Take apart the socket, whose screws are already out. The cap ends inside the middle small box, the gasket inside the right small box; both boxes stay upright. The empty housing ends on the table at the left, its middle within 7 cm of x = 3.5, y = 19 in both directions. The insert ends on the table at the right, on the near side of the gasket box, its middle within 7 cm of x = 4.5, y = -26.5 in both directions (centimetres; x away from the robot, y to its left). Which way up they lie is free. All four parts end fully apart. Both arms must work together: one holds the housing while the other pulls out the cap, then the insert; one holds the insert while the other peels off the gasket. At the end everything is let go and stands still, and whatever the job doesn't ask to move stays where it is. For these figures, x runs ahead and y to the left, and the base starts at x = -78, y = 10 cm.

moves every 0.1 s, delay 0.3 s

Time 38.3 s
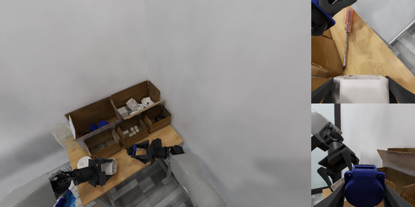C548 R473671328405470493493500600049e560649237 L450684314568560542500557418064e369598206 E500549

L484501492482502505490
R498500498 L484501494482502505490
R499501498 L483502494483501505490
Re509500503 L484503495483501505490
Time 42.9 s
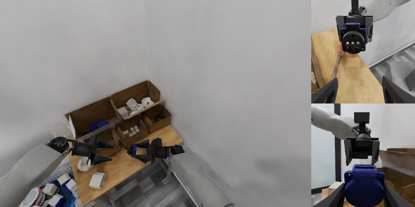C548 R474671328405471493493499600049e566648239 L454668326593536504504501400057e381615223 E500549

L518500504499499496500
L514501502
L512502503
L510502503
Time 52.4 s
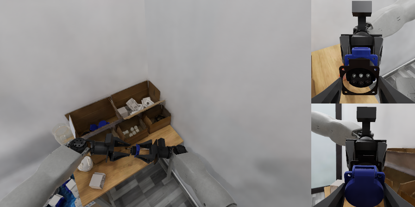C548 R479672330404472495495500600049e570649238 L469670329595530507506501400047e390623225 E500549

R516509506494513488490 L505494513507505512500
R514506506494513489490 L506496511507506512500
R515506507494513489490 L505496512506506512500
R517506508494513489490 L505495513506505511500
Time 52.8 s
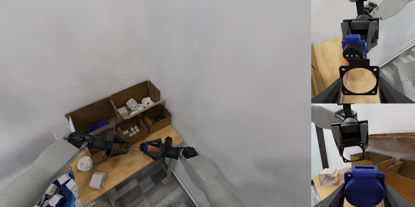C548 R488676335402488516516507598049e579650230 L469668331589546503498510400047e388620229 E500549

R517507508494513488490 L505493513507505511500
R516507508494514488490 L505494512506506512500
R515506508494514489490 L506496511506506512500
R515506508494513489490 L506495513507505511500
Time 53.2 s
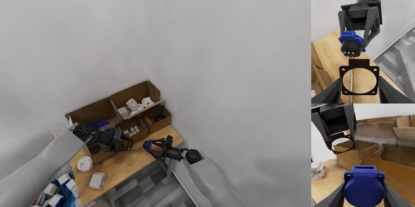C548 R492678339406503533533511594049e582651222 L470669335581558501490516402047e388619234 E500549

R516506509494513489490 L507494513507505511500
R517505512494513489490 L507495512506506512500
R520506515494514489490 L507495513506506512500
R521507518494514489490 L508493515506505511500
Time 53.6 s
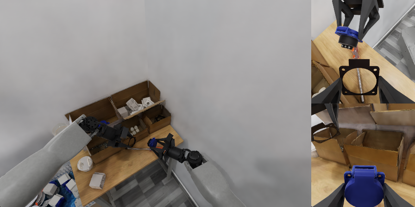C548 R498681343418524552555512582049e584651216 L473669339569573501477522405047e389617241 E500549

R523507521495513489490 L509494516506505511500
R524508525495512490490 L510495516506505510500
R518505519497508493490 L508495512504504506500
R518503521497508494490 L508496512504503506500
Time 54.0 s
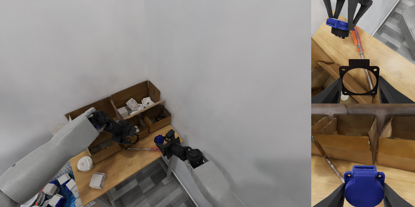C548 R507685350435542563572508569049e582652215 L475669343555583502466524409047e391617248 E500549

R523508523496510492490 L508499514504504509500
R521508522497509493490 L508498513504503508500
R515514518498507495490 L512495517505504507500
R513525514498506495490 L513498519505505510500
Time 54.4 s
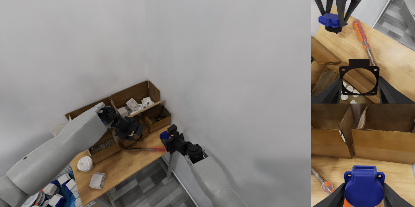C548 R515689358449552568581503558049e579652218 L478669347545589504458525413047e395617254 E500549

R508527508498504497490 L514498523506505512500
R503522503 L519496525507505511500
R502514502 L518495525506505511500
R502508503 L517496525506505511500
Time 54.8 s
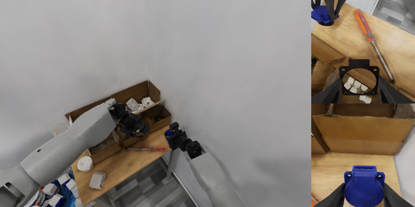C548 R520697363458557570586500552049e577652222 L482670354533594508449524418047e401617262 E500549

R502503502500500500516 L516496526506505511500
R502501501500500500516 L517496525506506511500
R508493491500500499512 L517496524506506511500
R514485481 L517496524506506512500
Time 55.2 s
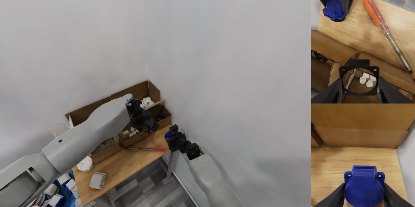C548 R520700363458557571586500551051e576652222 L488670361519597513440522423047e408616270 E500549

R519483472501500500500 L517496523506505511500
R522488468 L516496522506505510500
R516495474 L512496516504503507500
R512495473501500501500 L509497514503503506500
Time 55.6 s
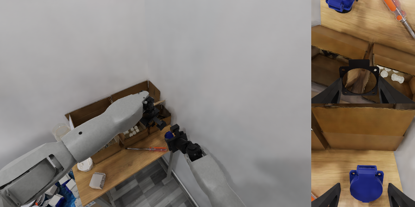C548 R522695360457555572586499552063e578652218 L494670370504598520431517430047e417614279 E500549

R512491470503499503500 L509498515503504507500
R513489467504499503500 L509499516504504508500
R515495463503500501500 L509498516504503508500
R514494463503500502500 L513497516504504508500
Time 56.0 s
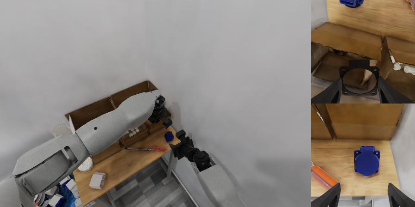C548 R527690350457554572585499552063e583651207 L499670376495596526425514435047e425613285 E500549

R512493463503499502500 L514497516504504508500
R513492464503499502500 L511499517504503508500
R514492464504499502500 L510501517503503507500
R513493466503499502500 L509503517503504507500
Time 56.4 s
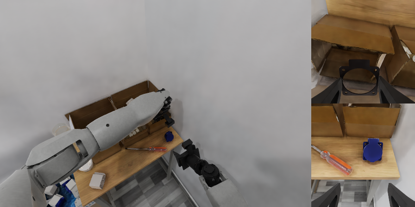C548 R530686336454548575585499553063e589649193 L502671381485594532421508439046e432611289 E500549

R508498477 L507501511502503504500
R500500500 L500500500500500500500
R500500500 L500500500500500500500
R501497500 L497501502
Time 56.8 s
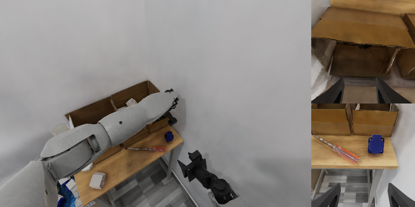C548 R534683324452542577584499554063e594646180 L506673387478590536418502443041e439610293 E500549

R502501496 L498500502
R502503497
R502501499
hold
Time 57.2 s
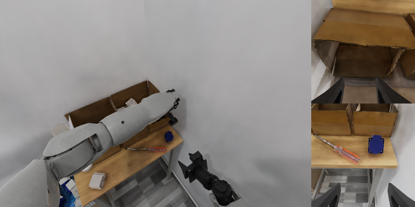C548 R534682324451542577584499554063e594645179 L506673387477590537417502444041e441609293 E500549

L506493492506501505517
L513487482511502509517
L514490470510505508510
L509494466507507504500
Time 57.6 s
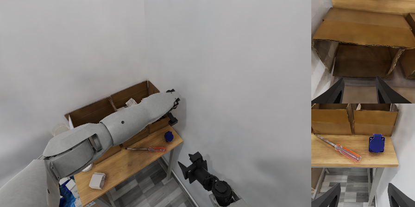C548 R534682323451542577584499554063e594645179 L506672387476589538418502443044e440609293 E500549

L499498468505506503500
L489502482503502503500
L492503485502501502500
L496501484502502502500
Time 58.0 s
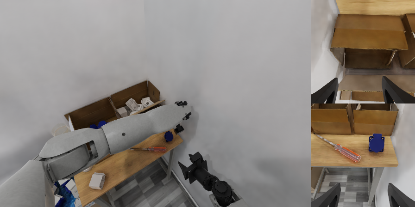C548 R534682323451542577584499554063e594645179 L513667376473581552413502451057e437610291 E500549

L500499483502503501500
L499501486502502501500
L498502488e493497500
L496502491501501501500e493495501
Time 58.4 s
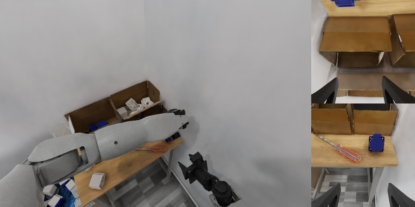C548 R534682323451542577584499554063e594645179 L510667369472577557411501454057e430611288 E500549

L497500493
L498496495502501501500
L498496495
L498498495
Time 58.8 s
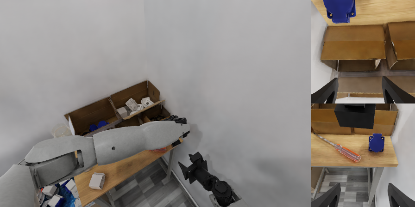C548 R534682323451542577584499554063e594645179 L510670364472577558410500456057e428611288 E500549

L498500497
L498500500
hold
hold
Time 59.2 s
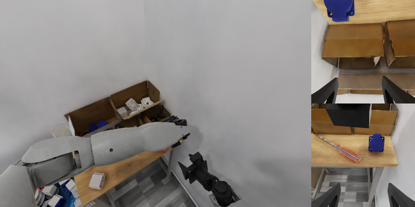C548 R534682323451542577584499554063e594645179 L510668363472576559410501457057e427611287 E500549

L496499509494497497460
L493497519487494494460
L492494526484493492472
L493492528485493492492
L494495525484494493500
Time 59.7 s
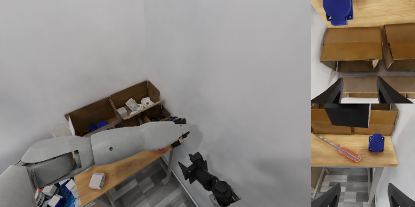C548 R534682323451542577584499554063e594645179 L509669363473580553411500455033e427610288 E500549

L497495523484494493500
L497495521486494493500
L498496519488495494500e514485515
L498496516490496495500e512484515
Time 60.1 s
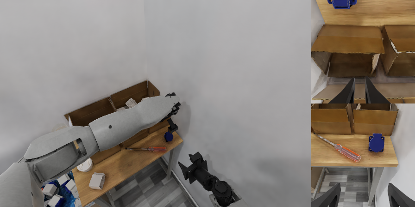C548 R534682323451542577584499554063e594645179 L505667374478593531416498446014e431607292 E500549

L499494512495498498500
L500495509496498498500
L501497507495498497500
L501499507495498497500
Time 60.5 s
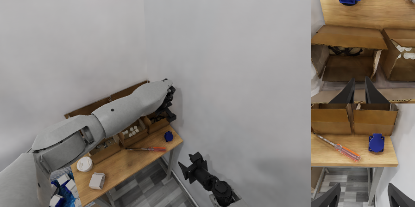C548 R534682323451542577584499554063e594645179 L503666381483598514420494441014e436603296 E500549

L500498507495498498500e506489509
L500496508495498498500e506487510
L499493511496499498500
L500495508497499497500
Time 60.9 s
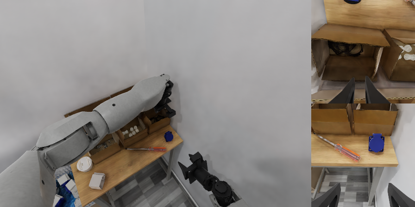C548 R534682323451542577584499554063e594645179 L503666383486599507421493439014e439602298 E500549

L502498503
hold
L502499500
L502499499
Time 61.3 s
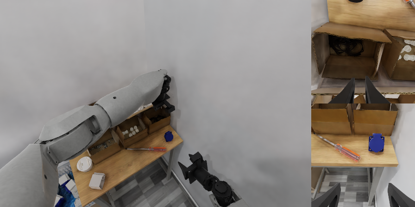C548 R534682323451542577584499554063e594645179 L502664386489599501422492437014e441598301 E500549

hold
hold
hold
L500515500500501503500
L499530500500502507500
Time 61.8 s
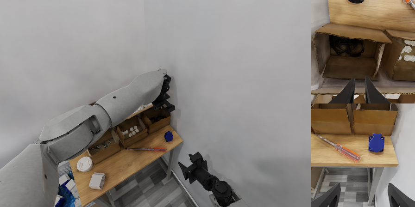C548 R534682323451542577584499554063e594645179 L502664386489599501422492438014e443599301 E500549

L501527500500502506500
L504528497499502505500
L501532499500502506500
L498525501500501505500
L499523499
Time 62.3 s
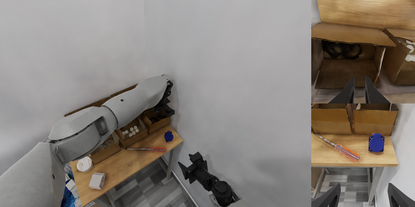C548 R534682323451542577584499554063e594645179 L502673386482598501422486439014e447600301 E500549

L498525501500501501500
L493527503
L492526501
L494525500
